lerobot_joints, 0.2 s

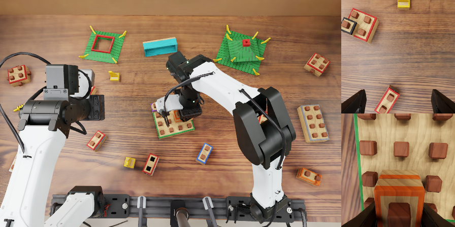R joints 34 119 88 -63 -10 -73, 295 -17 46, -15 11 -98, 95 29 -12, 31. L joints 0 65 58 -56 0 -1, 267 251 186, 46 0 -89, 2 -100 1, 61. Camera -7 14 837, 36 2 -93, 2 -100 -1
{"right_j1.pos": 34.5, "right_j2.pos": 119.5, "right_j3.pos": 88.5, "right_j4.pos": -63.1, "right_j5.pos": -9.6, "right_j6.pos": -73.1, "right_grip.pos": 33, "left_j1.pos": -0.3, "left_j2.pos": 64.8, "left_j3.pos": 57.8, "left_j4.pos": -56.1, "left_j5.pos": -0.3, "left_j6.pos": -0.5, "left_grip.pos": 64}

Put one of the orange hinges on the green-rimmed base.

{"right_j1.pos": 36.6, "right_j2.pos": 118.0, "right_j3.pos": 85.7, "right_j4.pos": -60.4, "right_j5.pos": -3.4, "right_j6.pos": -70.1, "right_grip.pos": 0, "left_j1.pos": -0.3, "left_j2.pos": 64.8, "left_j3.pos": 57.8, "left_j4.pos": -56.1, "left_j5.pos": -0.3, "left_j6.pos": -0.5, "left_grip.pos": 65}
